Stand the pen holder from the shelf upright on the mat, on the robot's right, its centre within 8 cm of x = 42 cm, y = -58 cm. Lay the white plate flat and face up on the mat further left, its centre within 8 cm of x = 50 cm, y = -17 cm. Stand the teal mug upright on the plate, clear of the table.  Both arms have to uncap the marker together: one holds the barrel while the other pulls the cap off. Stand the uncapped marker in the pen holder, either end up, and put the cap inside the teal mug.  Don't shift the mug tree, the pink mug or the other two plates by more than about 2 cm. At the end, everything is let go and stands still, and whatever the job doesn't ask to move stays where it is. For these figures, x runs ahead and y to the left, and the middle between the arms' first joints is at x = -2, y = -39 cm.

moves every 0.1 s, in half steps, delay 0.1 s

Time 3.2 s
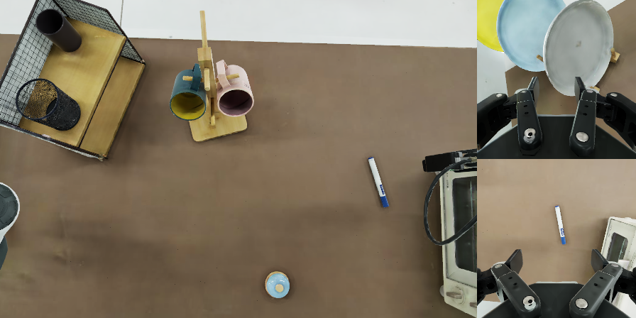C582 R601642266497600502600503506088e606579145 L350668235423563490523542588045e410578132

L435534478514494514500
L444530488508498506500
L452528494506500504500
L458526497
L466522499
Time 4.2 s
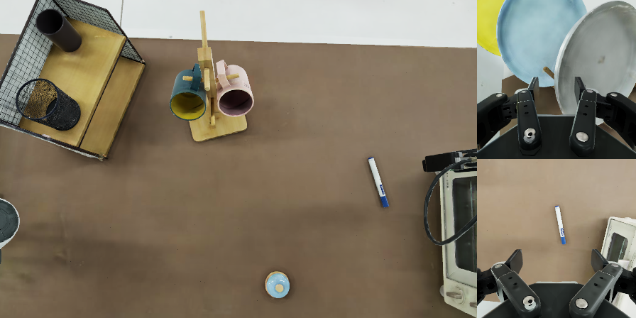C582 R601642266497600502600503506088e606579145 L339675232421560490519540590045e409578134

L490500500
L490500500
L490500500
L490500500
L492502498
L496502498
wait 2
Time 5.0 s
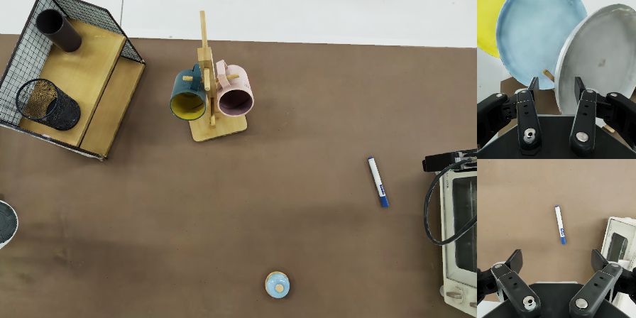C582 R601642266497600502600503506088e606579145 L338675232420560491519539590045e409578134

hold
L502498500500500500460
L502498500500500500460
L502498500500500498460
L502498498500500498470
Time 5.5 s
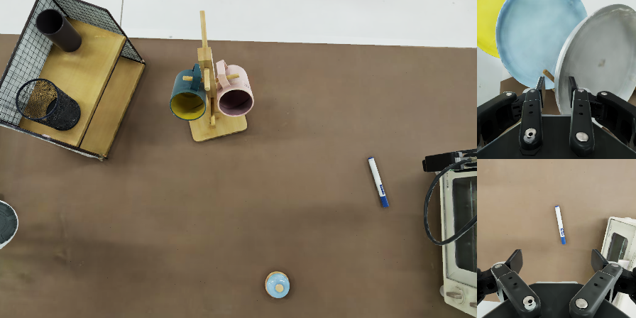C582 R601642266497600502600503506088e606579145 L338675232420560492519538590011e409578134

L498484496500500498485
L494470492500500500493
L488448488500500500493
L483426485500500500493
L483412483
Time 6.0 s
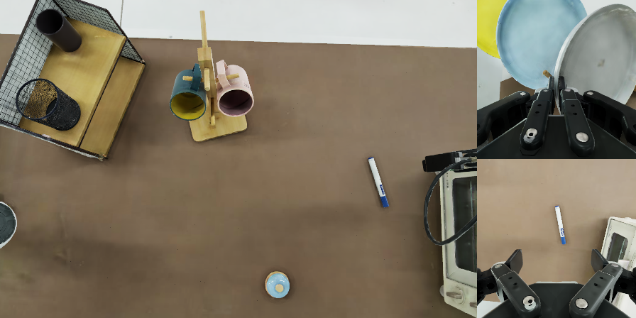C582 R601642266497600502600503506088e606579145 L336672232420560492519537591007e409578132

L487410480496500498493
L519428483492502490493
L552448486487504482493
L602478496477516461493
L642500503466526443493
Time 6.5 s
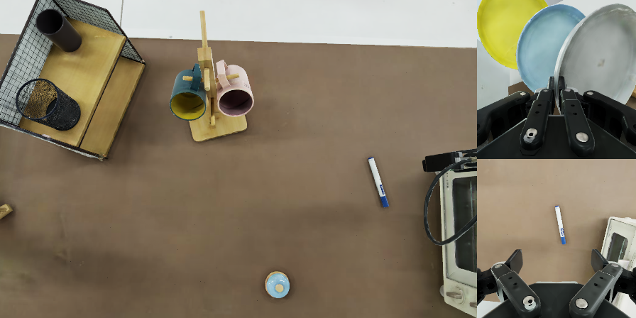C582 R601642266497600502600503506088e606579145 L339664231424565492524538589006e410578126

L668518510464538431493
L675528514463544425493
L675540516471548421493
L673548516475550419493
L669554524485552418493
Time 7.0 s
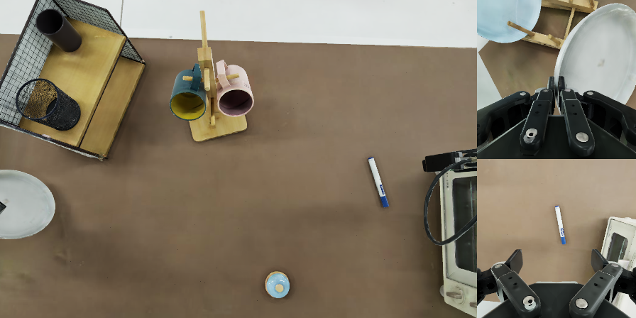C582 R601642266497600502600503506088e606579145 L370673234460591492562534571006e409578125

L669560534493554418493
L668568544501554420493
L666576546507552420493
L664582552515550423493
L660584556523550425493
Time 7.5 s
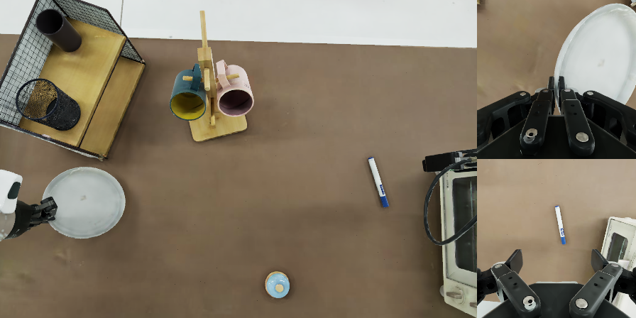C582 R601642266497600502600503506088e606579145 L403688242513599500589488544006e407578131

L644582557528544431493
L628578556530538439493
L598574547526530453493
L577572541523524465493
L553562530515516477493
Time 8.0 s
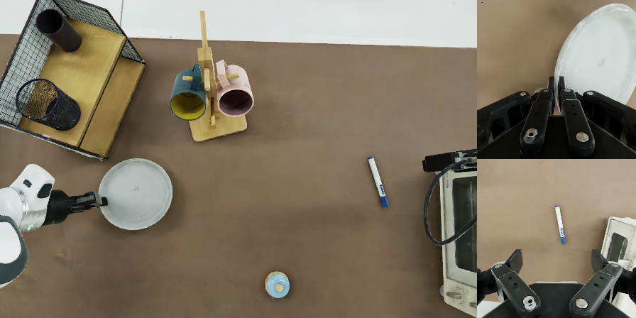C582 R601642266497600502600503506088e606579145 L422704249545589509586454523006e407579144

L537554523512510486493
L527540517508508490493
L523528517506506492493
L523518515506506492493
L523514517506504494493
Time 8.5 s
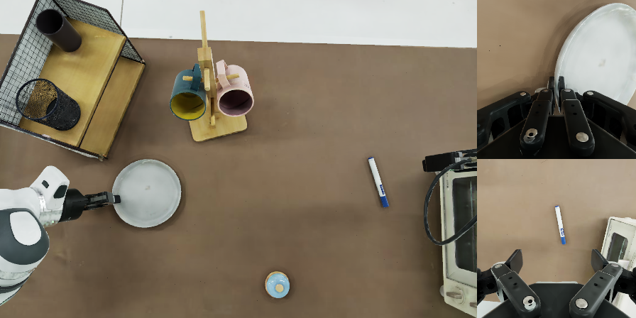C582 R601642266497600502600503506088e606579145 L423712250548587509585451520006e409581152

L523508517506504494493
L523506517506504494493
L523504515506504496493
L523504515504504496493
L523502515504504496493
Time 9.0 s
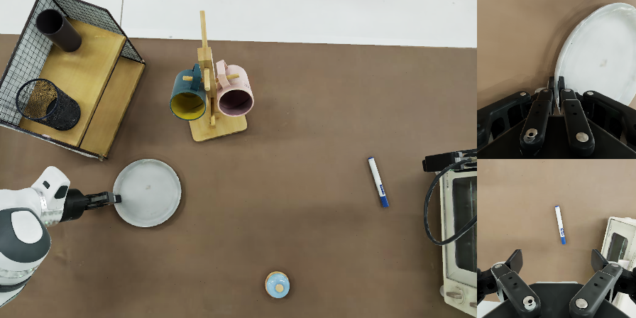C582 R601642266497600502600503506088e606579145 L423713250548587510585451520006e409581153

L522502513504504496493
L522502513504504496493
L522502513504504496493
L522502513504504496493
L522502513504504496493
L518502513504504496493
L512500512504504496493
L504498508
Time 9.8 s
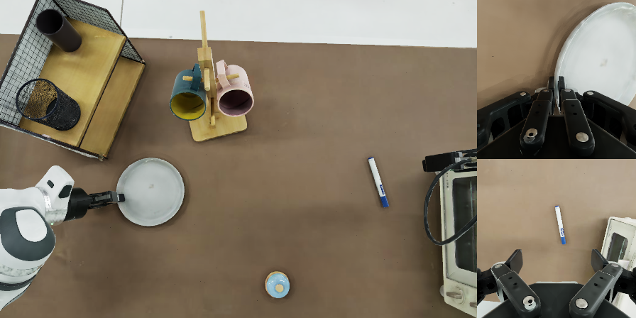C582 R601642266497600502600503506088e606579145 L426713251550586510584449518006e409581154

L500498506
hold
hold
hold
hold
hold
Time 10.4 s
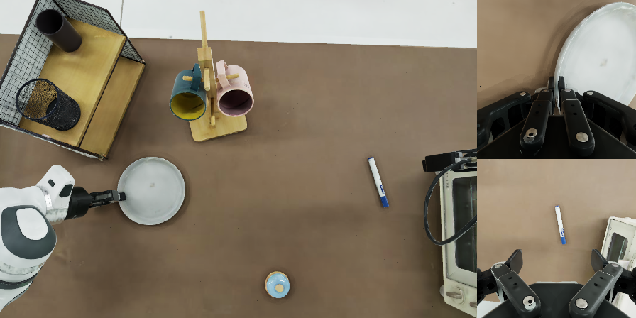C582 R601642266497600502600503506088e606579145 L425713252550586511584449517006e410581154

hold
hold
L502498498
L504498498
L504498498
L504494498498500498537
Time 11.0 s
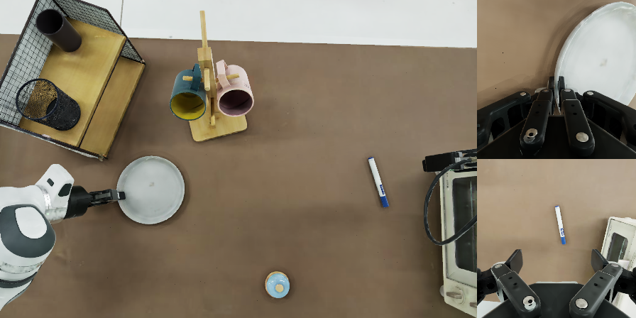C582 R601642266497600502600503506088e606579145 L425713252550586511584449517006e410582155

L502490498498500500537
L498476498500500500537
L488466494500498502526
L480444491500498504514
L476420487500498506500
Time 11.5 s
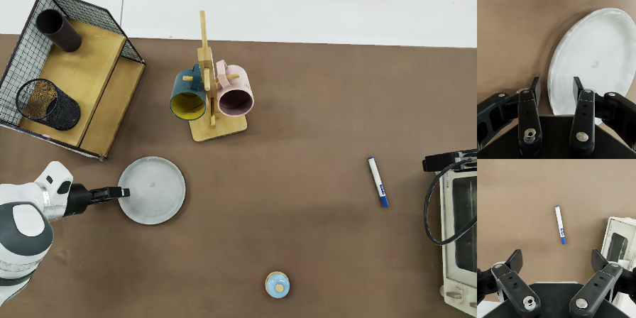C582 R601642266497600502600503506088e606579145 L426710253551585511584448516043e409581153

L494392506513494516500
L513372524523490525500
L546366546533488533500
L572366560541486539500
L594376565543486539500
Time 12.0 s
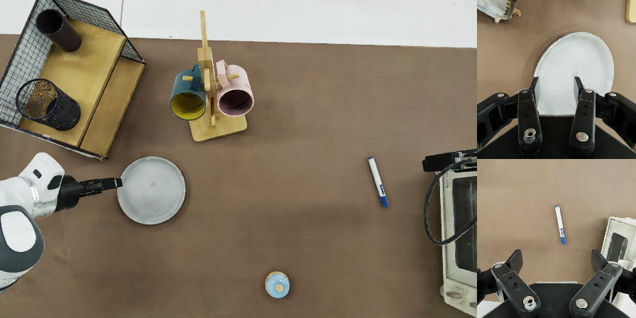C582 R601642266497600502600503506088e606579145 L431689264536590526591460511043e409579143

L604386566543486539500
L610394568541486535500
L615396574541486531500
L611402584537488525500
L607412594535488523500
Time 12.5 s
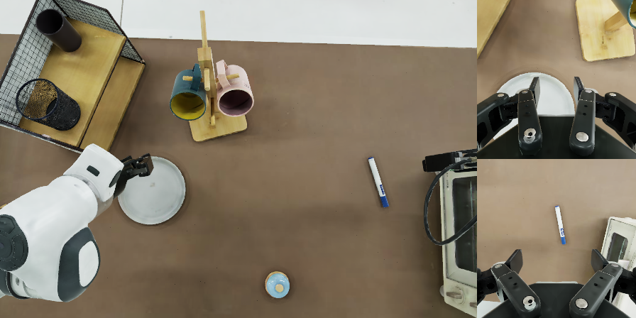C582 R601642266497600502600503506088e606579145 L452673275516587547597478509043e413579141

L590440605529490517500
L580462611524490511500
L556494608518492505500
L536514601512494502500
L519522587508496500500
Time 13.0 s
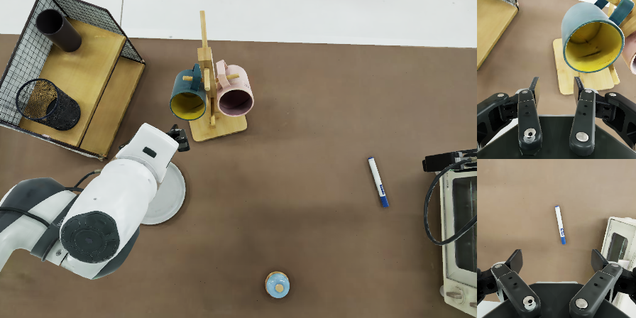C582 R601642266497600502600503506088e606579145 L465667291505582558598486511043e417581151

L511520576508498498500
L508512564508498498500
L508504554510498498500
L507496542510498498500
L509492534510498496500
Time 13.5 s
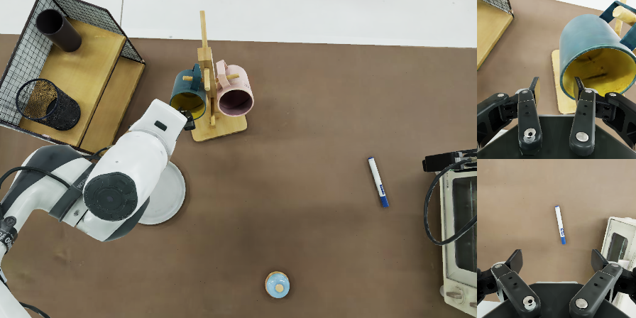C582 R601642266497600502600503506088e606579145 L465674301504582557598487512043e419585163

L509486524508498496500
L509484516508498496500
L508480512508498498500
L508480510508498498500
L508480508508498498500
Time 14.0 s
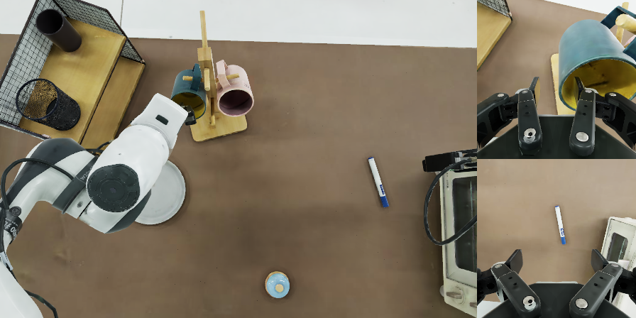C582 R601642266497600502600503506088e606579145 L466675303504582558598487512043e419586165

L508482508508498498500
L508482508508498498500
L508482508508498498500
L508482508508498496500
L508482508508498496500
L508482508508498496500
L508482508508498496500
L508482508508498496500
L506484506506500498500
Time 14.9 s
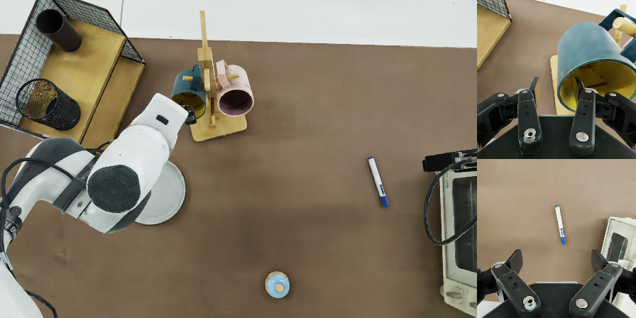C582 R601642266497600502600503506088e606579145 L466674304505580559598486512043e419586165

L504488502
L502492500
L502496498
L502496498
L502496498
L502496498
L504496498
L504496498
L502496496
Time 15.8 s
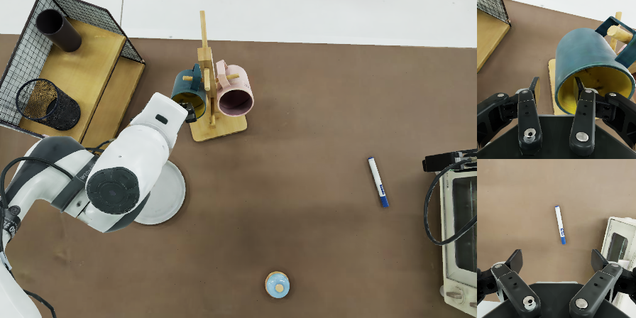C582 R601642266497600502600503506088e606579145 L466673304505580560598485512043e419586165

L502496498
L500498498
L500498498
L500496496500498500460
L500496496498496500460
L500494494498494500460
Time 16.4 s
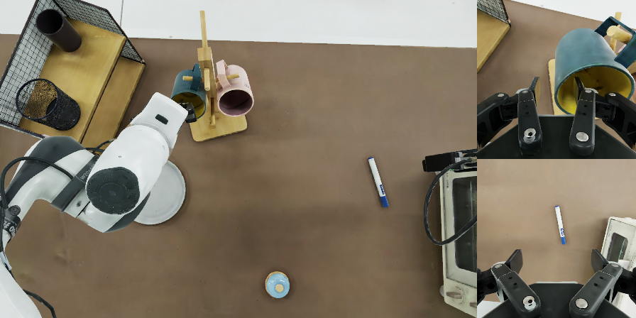C582 R601642266497600502600503506088e606579145 L466673305505580560598485512020e419586165

L500494494496494500472
L490486488496496502487
L481476485496496502491
L463464481496496502491
L447454474496498502491
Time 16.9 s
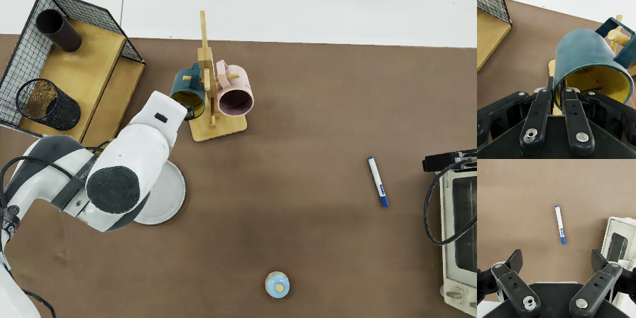C582 R601642266497600502600503506088e606579145 L464671305504580560598484515009e418586164

L433448470
L427448467
L426460455488510510491
L428470444481520521491
L431492422463546539491
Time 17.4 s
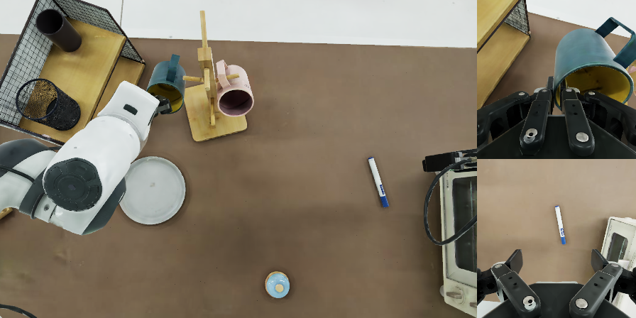C582 R601642266497600502600503506088e606579145 L451664304501583556599491511009e416584160

L435510404448566554491
L450530388436586558491
L466542381428596559491
L486558376424604551491
L500568378419606543491
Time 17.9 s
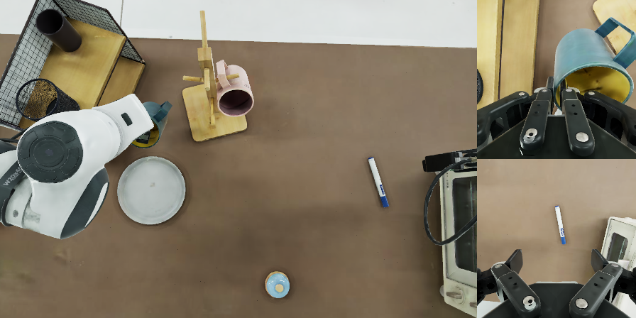C582 R601642266497600502600503506088e606579145 L440671286487596525590522462009e416583158

L508574388421600533491
L508576398425592527491
L507572418437576518491
L504568432448562514491
L504556456464540507491
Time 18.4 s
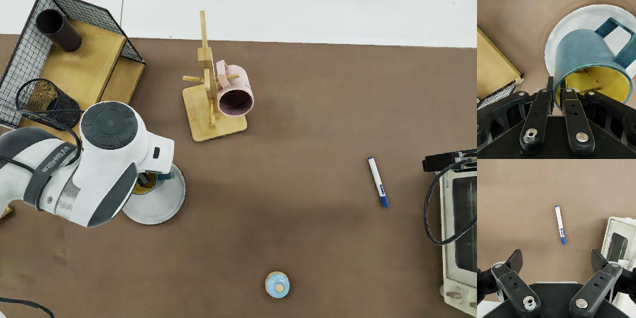C582 R601642266497600502600503506088e606579145 L440686268474596492553507416009e417586164

L503546472478526505491
L503534484486516502491
L504528488492512500491
L506520490494510500491
L506516492496508500491
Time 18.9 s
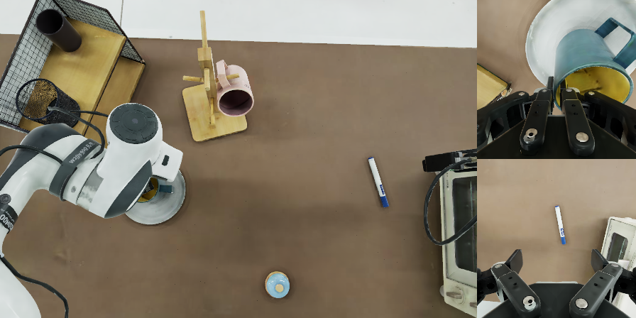C582 R601642266497600502600503506088e606579145 L440694265472595486547501411009e418588169

L506510490496508500491
L506506490496508500491
L506502490498508500491
L506500492498508500491
L506500492498508498491
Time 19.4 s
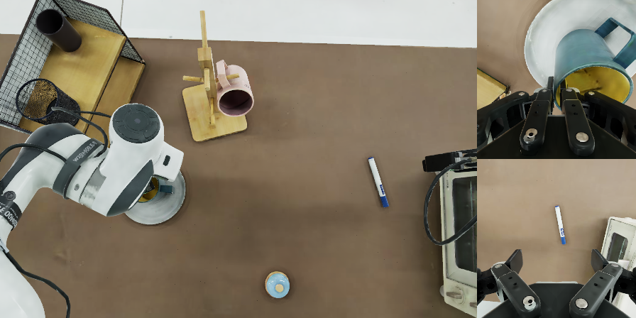C582 R601642266497600502600503506088e606579145 L440696266471595486546501411009e418589170

L506500490498508498491
L506500490498508498491
L506500488496508500491
L506500488496508500491
L506500488496508500491
L506500488496508500491
L504500488496508500491
L504500488496508500491
L504500488496506500491
L502500488
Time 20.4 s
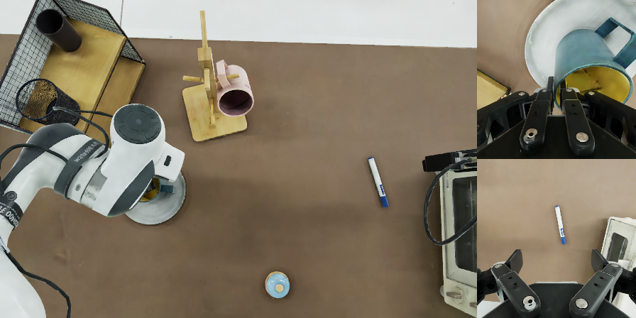C582 R601642266497600502600503506088e606579145 L441696266471595487545501411009e418589170

L500500488
L500500488
R500500500500500500460 L500498488496504500533
R500500500500500500460 L500498488498504500533
R500500500500500500460 L500482490498502500533
R500500500500500500477 L498468490498502500523
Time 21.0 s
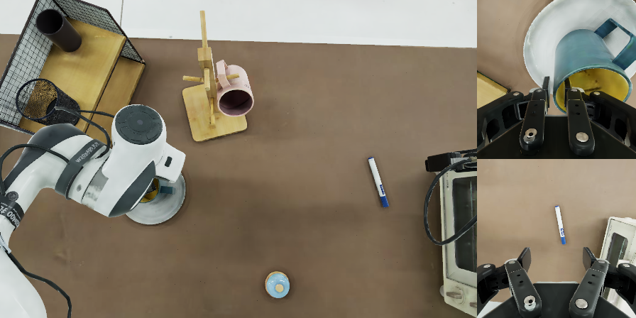C582 R601642266497600502600503506053e606579145 L441696265471595487544500410030e418589170

R500500500500500500494 L498436492498500500511
L496406492500496500500
L484372509506474500500
L475352523510454498500
R500516502498500500500 L459346543516432495500
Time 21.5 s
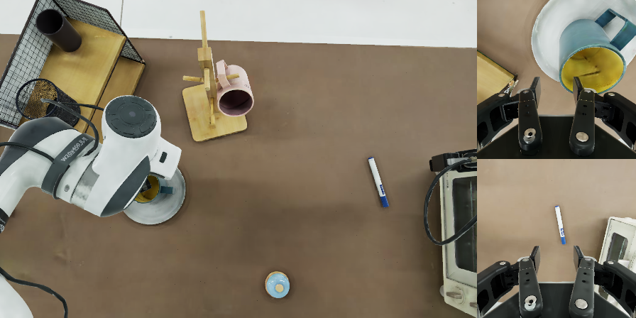C582 R601642266497600502600503506046e606579145 L437678268471595487553505416041e417587168

R498532504496498498500 L450350560520418493500
R498580510486494496500 L445362574522412489500
R497620516478488493500 L441372584523408485500
R497660522470482491500 L441388594523410481500
R497682528464480487500 L442400602523412477500
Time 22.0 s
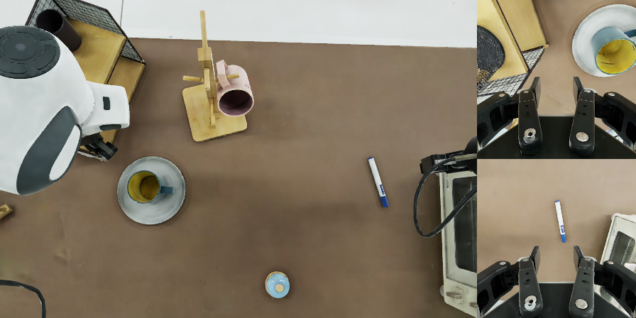C582 R601655266498600493600503509046e605581152 L425654280480597491586513451041e415588169

R501688528462478487500 L447420600519420475500
R503682532464478487500 L453434596517428475500
R505658532468480489500 L463458583513442478500
R505636530470480491500 L471476573509454480500
R505606524478484493500 L486502551503470484500
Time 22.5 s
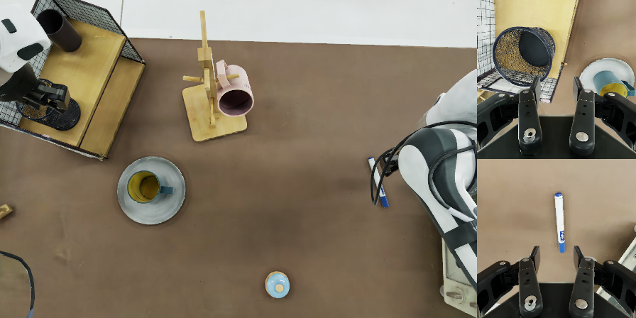C582 R600690268505595470598501520046e603591172 L413641296493600498599507491041e411594178

R505584520482488493500 L495522534502480488500
R504554514490492494500 L505528518500486490500
R504532508494492496500 L510526510500490492500
R504510506498494496500 L512514508502492492500
R504498506498494496500 L512508506502492492500
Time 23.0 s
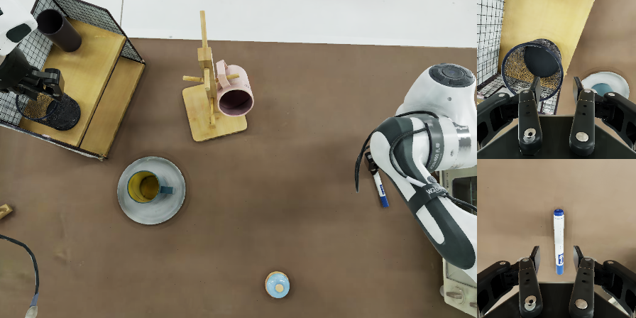C582 R600704270507593463597502523046e601598182 L411645299495600498600505497041e410598183

R504494506500494496500 L510504504502494492500
R504494506500494496500 L510504502502494492500
R504496504500494496500 L510504502502494492500
R504496504500496496500 L510504502502494492500
R504496504 L510504502502494494500
R504496504 L510504502502494494500
R504496504 L506504500502494494500
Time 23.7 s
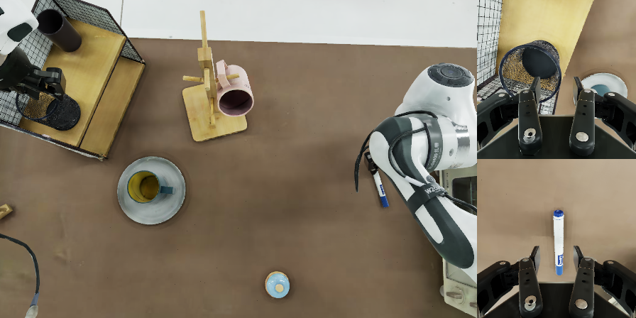C582 R600703270508593463597501523046e601599182 L411645300496600498600504498041e410598183

R504496504 L506504500502494494500
R504496504 L504504500500496496500
L504502498500496496500
L504502498500496496500
L504502498500496496500
